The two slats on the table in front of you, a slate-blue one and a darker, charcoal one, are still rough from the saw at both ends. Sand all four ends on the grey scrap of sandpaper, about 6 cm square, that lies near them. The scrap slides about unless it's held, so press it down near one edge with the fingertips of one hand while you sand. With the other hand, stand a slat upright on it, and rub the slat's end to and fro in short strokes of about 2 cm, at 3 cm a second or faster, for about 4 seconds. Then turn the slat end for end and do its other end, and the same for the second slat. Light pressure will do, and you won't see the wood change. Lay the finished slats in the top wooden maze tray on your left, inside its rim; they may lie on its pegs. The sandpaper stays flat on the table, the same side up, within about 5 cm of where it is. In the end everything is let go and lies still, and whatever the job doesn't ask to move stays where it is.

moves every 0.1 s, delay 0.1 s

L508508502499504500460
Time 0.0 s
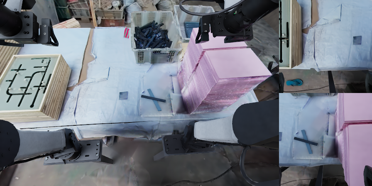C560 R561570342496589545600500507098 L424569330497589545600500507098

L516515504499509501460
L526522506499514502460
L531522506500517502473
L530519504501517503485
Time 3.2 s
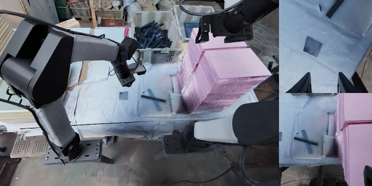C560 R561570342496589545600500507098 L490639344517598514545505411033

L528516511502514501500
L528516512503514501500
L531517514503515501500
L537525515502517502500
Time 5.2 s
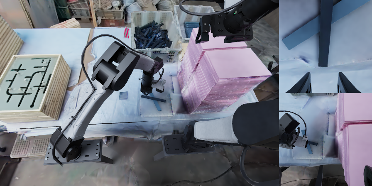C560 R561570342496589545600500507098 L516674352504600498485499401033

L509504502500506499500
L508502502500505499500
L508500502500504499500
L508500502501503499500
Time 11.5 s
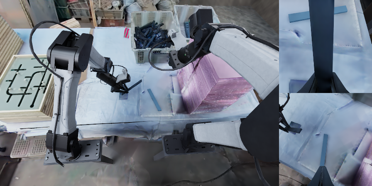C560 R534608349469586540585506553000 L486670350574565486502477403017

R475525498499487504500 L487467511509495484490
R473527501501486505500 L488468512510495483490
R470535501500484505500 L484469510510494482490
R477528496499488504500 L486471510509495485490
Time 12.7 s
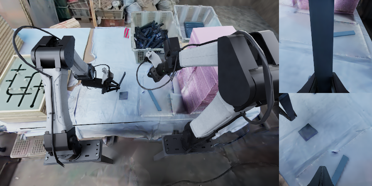C560 R513637354448580529560509580000 L474664354594534508512489401017

R477526494499487505500 L491489502508497485490
R474527498501486507500 L493489504510497484490
R470534498501484507500 L493492504511497482490
R477523497501487506500 L493490504508497485490
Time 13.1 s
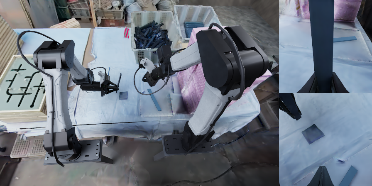C560 R507648354442578523550511586000 L473667354597521512514493401017

R475519500502486507500 L493486505506498489490
R471519506505485509500 L494482507505498493490
R467526507505483510500 L493484509506498495490
R474518503503487509500 L493485507504498496490
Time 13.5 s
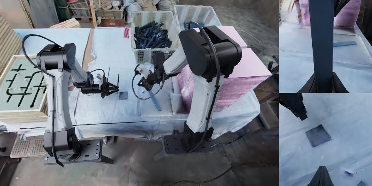C560 R501658353437576516538512592000 L472667353598513513514495401017

R474516504504486510500 L493486506503498496490
R471518507506484511500 L495488506503499497490
R470523507506483512500 L497490505503500499490
R472524502506483512500 L499492506504500500490
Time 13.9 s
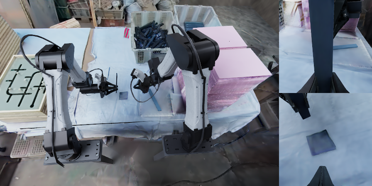C560 R495668355430571510526512596000 L471665354598510515515494401017

R474520502506484513500 L499494506505500501490
R476515502506485512500 L499495503
R479510502506486511500 L499495501
R481506502506488511500 L499496502
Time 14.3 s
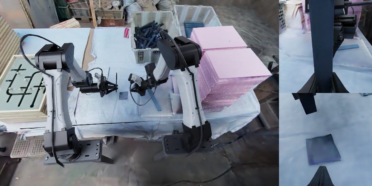C560 R489677355423564503513510599000 L471665355598509515515497401017

R484505502506489511500 L500498502
R486504500505490510500
R487503499504491509500
R488502500504492508500
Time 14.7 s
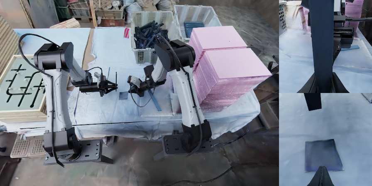C560 R486681355419559499504506600000 L471664355598509515515498401017

R488502501504492508500
R489503501504492508500
R490501501503493507500
R492499500502495506500
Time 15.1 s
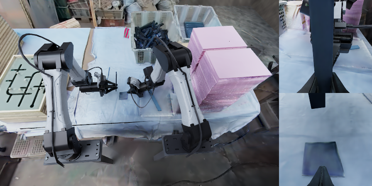C560 R485683355417555496498504600000 L471664355598509515515497401017

R493496501502496505500
R493496501501497505500
R494497501501497504500
R494497501501498504500
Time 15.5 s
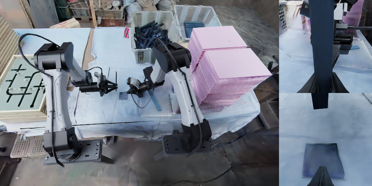C560 R484683355416553495496503600000 L471664355598509515515497401017

R495497501501498503500
R496498499
R498499499
hold
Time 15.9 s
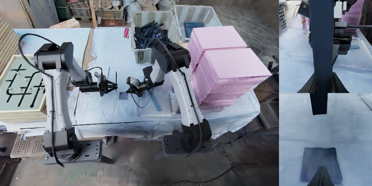C560 R483682356414551495495502600000 L471664355598510515515497401017

hold
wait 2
R499507499 L504501498500501500490
R498514497 L507502498500502500490
R498519497 L512504497499504499490
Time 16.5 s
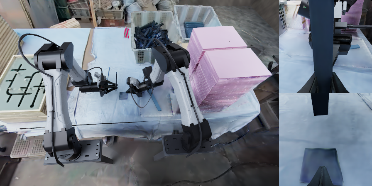C560 R483683355414551494494501600000 L471664355598510515516498401017

R499520497 L518507496499506499490
R499512500 L516507498500505500490
R500509502 L513512498502504500490
R501509503 L511516497499503499490
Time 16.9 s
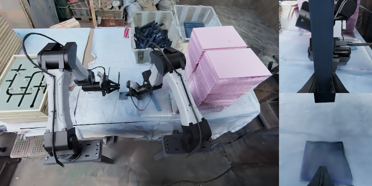C560 R482689354414551493493502600000 L475663355599510511511499401017

R501510503 L511518495497503499490
R502508501 L510519494495503499490
R504510501 L507519494495502499490
R506512501 L506520495496502499490
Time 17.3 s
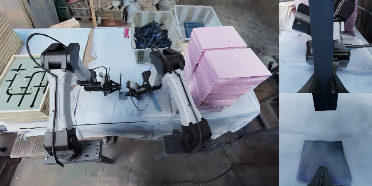C560 R482690354413549493492501600000 L477665355599510509509501400017

R507515501499502497500 L506521494496502499490
R508517501500502496500 L506522494497502499490
R509519501500502495500 L506521494497502499490
R508518501500503494500 L505518494498502499490
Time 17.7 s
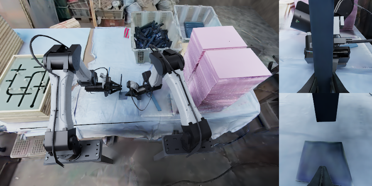C560 R481690354411546491491502600000 L477668355599510508509500400017

R508518501500503494500 L505515494
R508518500500504493500 L504513495
R508518501500504492500 L504513494
R509518500500504492500 L504513494
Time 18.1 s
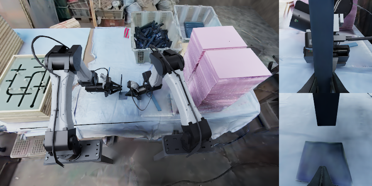C560 R481690354411544490490502599000 L477668355599510508508500400017

R509518501500504492500 L505513494
R508518500500504492500 L504510494
R508518501500504492500 L502505497
R509518500500504492500
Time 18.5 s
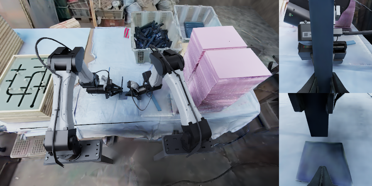C560 R481690354411544490490501599000 L478672354599510507507498400017

R509518501500504492500
R509518501500504492500
R509518501500504492500
R508518501500504492500
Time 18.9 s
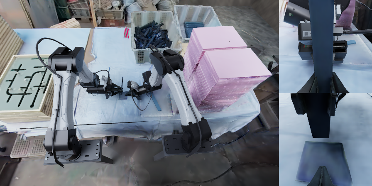C560 R481690354411544490490501599000 L478672354599509506507499400017

R508518501500504492500 L504510500499501500490
R509518501500504492500 L508520501499503500490
R509518501500504492500 L508524498
R509518501500504492500 L506523495
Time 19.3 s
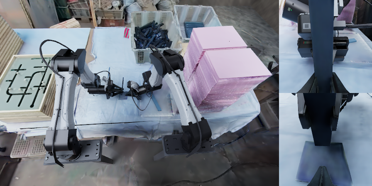C560 R481690354411544490490501599000 L480676354599509505505497400017

R508518501500504492500 L502519492
R508518501499505492500 L501517491
R509518501499505492500 L500514500
R509518500499504492500 L500516506
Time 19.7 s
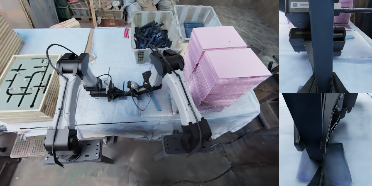C560 R481690354411544490490501599000 L481680352600506504504498400017

R509518501500504492500 L499516512500500505490
R508518501500504492500 L499515516500500507490
R508518501500505492500 L499512506500500509490
R509518501499505492500 L500511494499500509490
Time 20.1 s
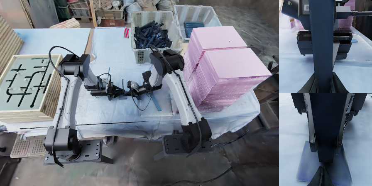C560 R481690354411544490489501599000 L481680356600501505505498400017

R509518500499505492500 L500512484499500509490
R509518500499505492500 L500512479497500509490
R509518500499505492500 L500515489495500509490
R509518500499505492500 L499517502496500510490
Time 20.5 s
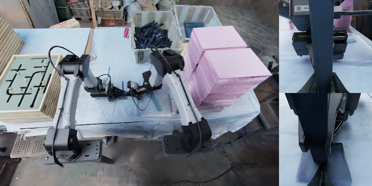C560 R481690354411544490489501599000 L481680353600500505505501400017

R509518500499505492500 L499516510497500510490
R509518500499504492500 L499515516498500510490
R509518500499505492500 L499513506499500510490
R509518501499505492500 L500511494499500509490
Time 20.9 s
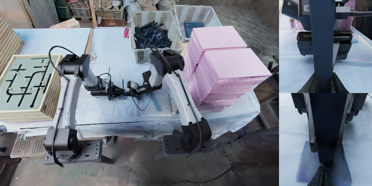C560 R481690354411544490489501599000 L481680356600501504505498400017

R509518500499505492500 L500513484498500509490
R509518500499505492500 L500513478497500509490
R509518500499505492500 L500515488496500509490
R509518500499505492500 L499517501497500510490
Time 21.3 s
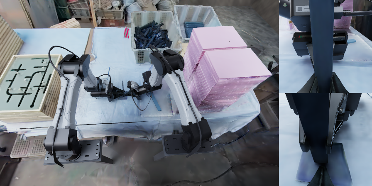C560 R481690354411544490489501599000 L481680353600500505505500400017

R509518500499505492500 L499516510497500510490
R509518500499504492500 L498516517498500510490
R509518500499505492500 L499514506499500510490
R509518501499505492500 L499512494500500510490
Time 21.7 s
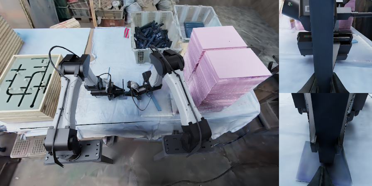C560 R481690354411544490489501599000 L481680356600500504504498400017

R509518501499505492500 L500513483499500509490
R509518500499505492500 L500513477497500509490
R509518500499505492500 L499516488496500509490
R509518500499505492500 L499518501496500510490
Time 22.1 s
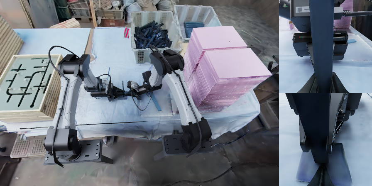C560 R481690354411544490489501599000 L481679354600500504504501400017

R509518500499505492500 L499517510497500510490
R509518500499505492500 L498516515499500510490
R509518500499505492500 L499514506499500510490
R509518500499505492500 L499512494500500510490
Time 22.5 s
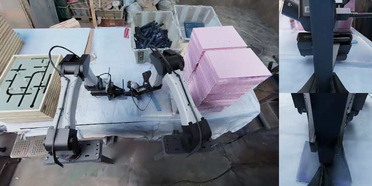C560 R481690354411544490489501599000 L481679356600500504504498400017

R509518500499505492500 L499513484499500509490
R509518500499505492500 L500514478497500509490
R509518500499505492500 L499516488497500509490
R509518500499505492500 L499518500496500510490
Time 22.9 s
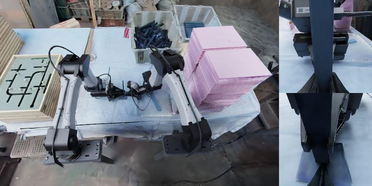C560 R481690354411544490489501599000 L481679354600500504504501400017

R509518500499505492500 L498517509496500510490
R509518500499505492500 L498516515497500510490
R509518500499505492500 L499514505500500510490
R509518500499505492500 L499513493501500510490
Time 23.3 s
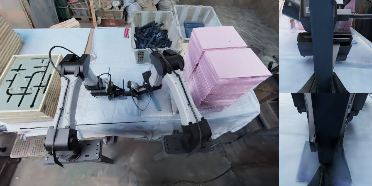C560 R481690354411544490489501599000 L481679356600500504504497400017

R509518500499505492500 L499514483499500509490
R509518500499505492500 L500514478496500510490
R509518500499505492500 L499517488496500510490
R509518500499505492500 L499519500496500510490
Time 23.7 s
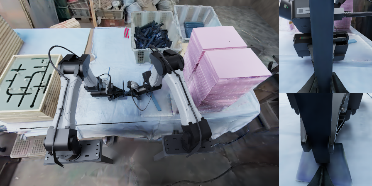C560 R481690354411544490489501599000 L481679354600500504504501400017

R509518500499505492500 L498518509496500510490
R509518500499505492500 L498517515498500510490
R509518500499505492500 L498515505500500510490
R509518500499505492500 L499513494501500510490
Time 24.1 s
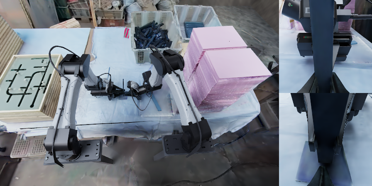C560 R481690354411544490489501599000 L481679356600500504504497400017

R509518500499505492500 L499514484500500510490
R509518500499505492500 L499515478498500510490
R509518500499505492500 L498498489496500510490
R509518500499505492500 L497480502496500510490
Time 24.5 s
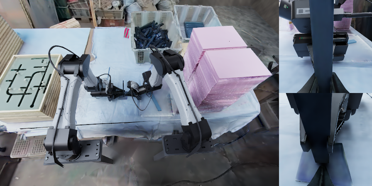C560 R481690354411544490489501599000 L481679353600500504504500400017

R509518500499505492500 L495458507490499509490
R509518500499505492500 L494436511488498506490
R509518500499505492500 L493422511484497504490
R509518500499505492500 L493420508479496502490
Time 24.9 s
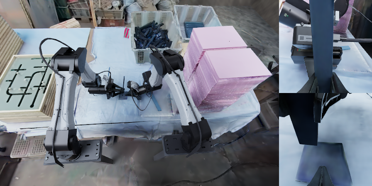C560 R481690354411544490489501599000 L481667353600506503504487401017

R509518500499505492500 L494448505484496502490
R509518500499505492500 L494474503489497502490
R509518500499505492500 L494492500490497503490
R509518500499505492500 L494496499494498503490
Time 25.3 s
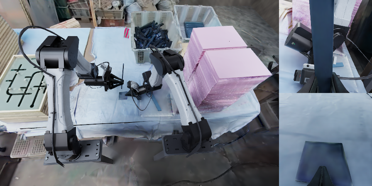C560 R481690354411544490489501599000 L481652355600507504506474404017

R509518500499505492500 L494495500496498503490
R509518500499505492500 L494494503500498503490
R509518500499505492500 L495494503
R509518500499505492500 L497494502
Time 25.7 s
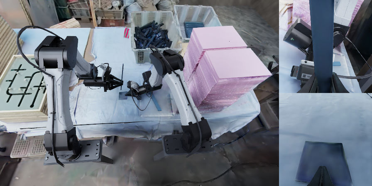C560 R481690354411544490489501599000 L480652354600508505507469405017

R509518500499505492500 L499497501
R509518500499505492500
R509518500499505492500
R509518500499505492500
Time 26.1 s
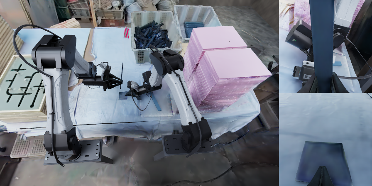C560 R481690354411544490489501599000 L479651354599510506508469405017

R509518500499505492500 L500500500478498498490
R509518500499505492500 L500499500456496497490
R509518500499505492500 L500499500438494496490
R509518500499505492500 L500499501428494495490
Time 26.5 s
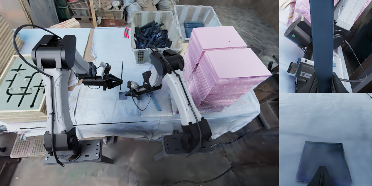C560 R481690354411544490489501599000 L479651354599510506510449414017

R509518500499505492500 L500499500423493495490
R509518500499505492500 L500499503423493495490
R509518500499505492500 L500499504422493495490
R509518500499505492500 L500499504422493495490
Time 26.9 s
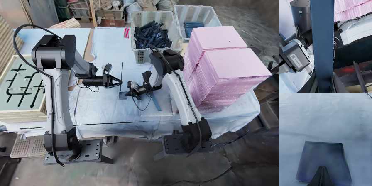C560 R481690354411544490489501599000 L479651353599510505511404473017

R509518500499505492500 L500499505422493495490
R509518500499505492500 L500499505422493495490
R509518500499505492500 L500500505421492495490
R509518500499505492500 L500500505421492495490
